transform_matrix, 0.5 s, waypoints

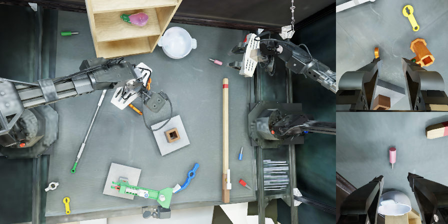R 258 -255 76, 9 29 -95, -97 26 -1, 36. L 117 123 92, -7 -18 -98, 80 -60 5, 30. Camera -4 200 850, 6 -26 -96, -1 -97 26
right matrix: -0.242 -0.966 0.090 0.258 -0.923 0.258 0.285 -0.255 -0.299 -0.015 -0.954 0.076; gripper: 0.036
left matrix: 0.593 0.802 -0.072 0.117 0.783 -0.596 -0.181 0.123 -0.188 0.051 -0.981 0.092; gripper: 0.030

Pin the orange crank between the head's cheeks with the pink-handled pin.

right matrix: -0.249 -0.966 0.074 0.258 -0.929 0.260 0.265 -0.260 -0.275 -0.003 -0.961 0.067; gripper: 0.037
left matrix: 0.590 0.803 -0.082 0.119 0.787 -0.594 -0.163 0.125 -0.180 0.032 -0.983 0.082; gripper: 0.032
